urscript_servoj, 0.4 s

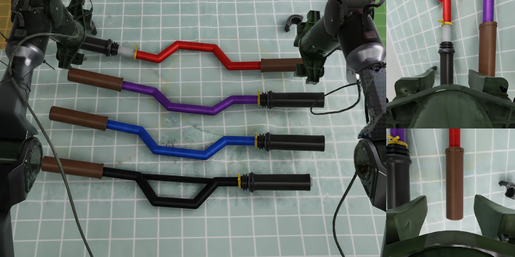R joints 6 131 -120 6 68 97, 524 -227 97, 27 11 -96, 96 -6 27, 59. L joints -5 137 -131 -6 66 -81, 569 234 97, 39 -10 -92, -89 20 -40, 59. Camera 0 8 858, 43 -1 -90, -1 -100 1
servoj([0.1058, 2.2907, -2.0980, 0.1045, 1.1824, 1.6904]) # right
rq_move(104) # right
servoj([-0.0953, 2.3927, -2.2905, -0.1041, 1.1462, -1.4150]) # left
rq_move(104) # left

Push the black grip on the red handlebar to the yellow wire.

servoj([0.1058, 2.3153, -2.1294, 0.0944, 1.1833, 1.6922]) # right
rq_move(103) # right
servoj([-0.0955, 2.4175, -2.3217, -0.1040, 1.1311, -1.4146]) # left
rq_move(101) # left
